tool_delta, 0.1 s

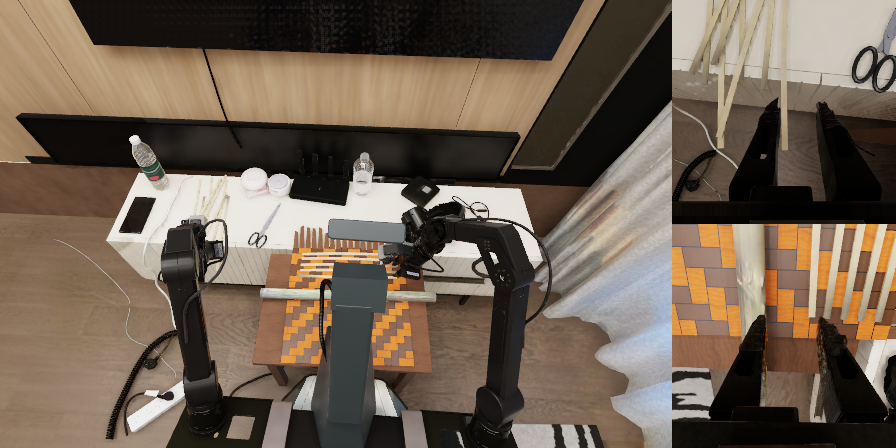R 181 926 475, -38 93 0, 1 0 100, 29. L -368 934 564, -5 67 74, 100 0 6, 26. Camera 1049, 1 83 56, 100 -1 0

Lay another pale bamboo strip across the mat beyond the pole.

R500500500500500500501 L476496513501474499495
